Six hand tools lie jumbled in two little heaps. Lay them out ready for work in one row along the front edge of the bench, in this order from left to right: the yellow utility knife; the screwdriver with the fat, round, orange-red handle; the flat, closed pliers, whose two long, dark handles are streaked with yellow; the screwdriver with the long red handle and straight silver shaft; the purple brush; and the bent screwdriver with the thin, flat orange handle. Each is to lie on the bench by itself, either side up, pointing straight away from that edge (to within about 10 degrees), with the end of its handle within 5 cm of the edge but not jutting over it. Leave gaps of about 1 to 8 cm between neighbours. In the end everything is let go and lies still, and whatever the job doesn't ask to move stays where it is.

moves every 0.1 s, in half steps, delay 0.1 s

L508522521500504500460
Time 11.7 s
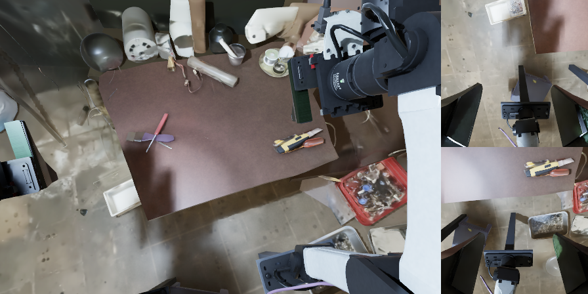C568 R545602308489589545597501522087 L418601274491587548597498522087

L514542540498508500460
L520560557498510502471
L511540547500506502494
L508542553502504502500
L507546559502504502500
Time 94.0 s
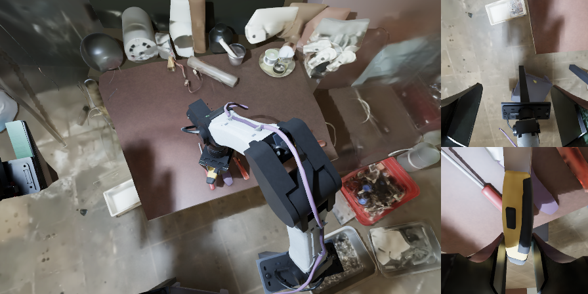C568 R494685303500600503595501470032 L418601274491587548598498522087

R432506480502478504490
R432510476502476504490
R431508472500476504490
R417508473502472504490
R434506475502476502490
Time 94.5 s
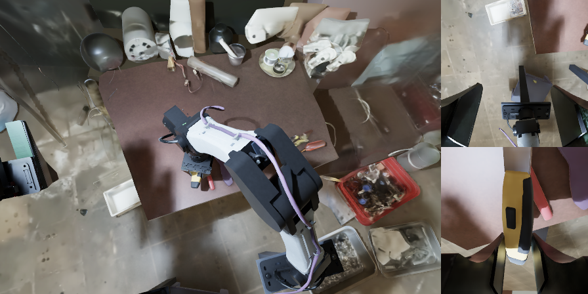C568 R480685300497600506599504484032 L418601274491587548598498522087

R437508469500474502490
R437508469498474502490
R423510469500470502490
R443508471498476500490
R442510463498474500490
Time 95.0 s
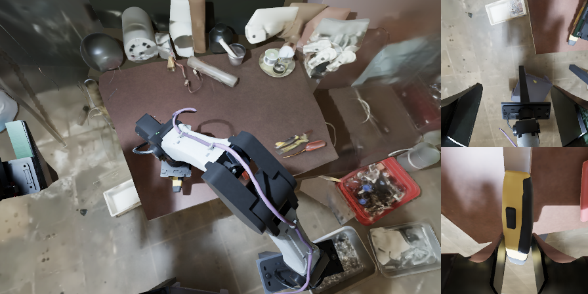C568 R465685297492599508600508500032 L418601274491587548598498522087

R440512463498474498490
R426514463500470500490
R447514468500476498490
R455528467500474498490
R465540474500476498490
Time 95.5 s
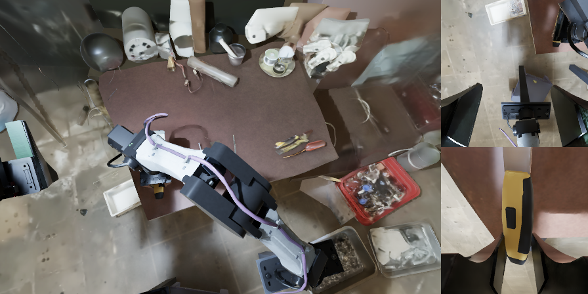C568 R452686292489599509598510516032 L418601274491587548598498522087

R460548479500474498490
R462548482500476500490
R466532484502482502490
R475526487502486502490
R481526494502492504490
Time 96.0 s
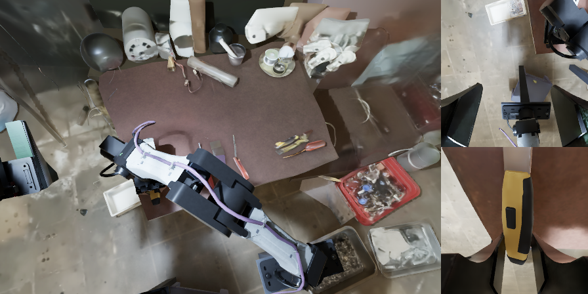C568 R447693289491599507596507527032 L418601274491587548598498522087

R482530498502494504490
R484532496502494504490
R486534496502496504490
R487532494
R489534495
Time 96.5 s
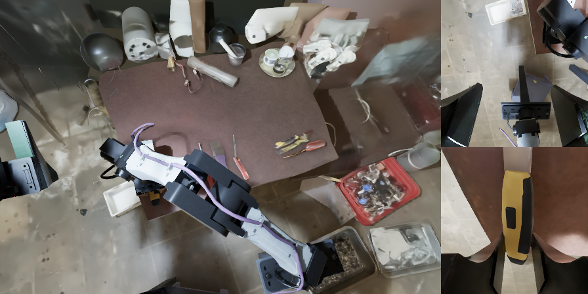C568 R446695289490599507596508528032 L418601274491587548598498522087

R493536491
R497532490
R497526490
R499524490
R499524488
